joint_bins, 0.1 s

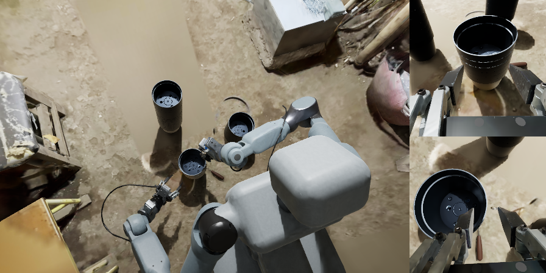R joints -11 73 -64 113 108 -25 75, 322 128 259, 37 28 -88, 58 -81 -1, 34. L joints 111 -52 -55 -97 -19 -15 62, 241 298 233, 48 -72 -50, -84 -55 -1, 61. Camera 51 230 1502, 26 -11 -96, -36 -93 0

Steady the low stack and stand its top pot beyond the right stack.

128 128 128 128 128 128 128 84 128 128 128 128 128 128 128 152
